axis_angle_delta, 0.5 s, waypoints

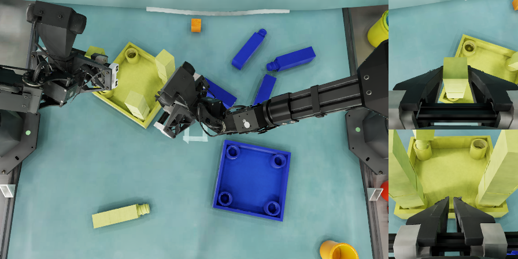R 86 80 41, 46 70 -54, 84 -55 0, 4. L 138 211 132, 65 -15 -74, -23 -97 0, 30. Camera -131 7 668, 21 -1 -98, 0 -100 1

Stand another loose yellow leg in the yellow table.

right position: -0.1 -0.6 -1.2; rotation: -0.98 0.14 0.11 1.7; gripper: 0.4
left position: 0.2 0.5 -0.6; rotation: 0.67 0.53 0.51 0.6; gripper: 1.7
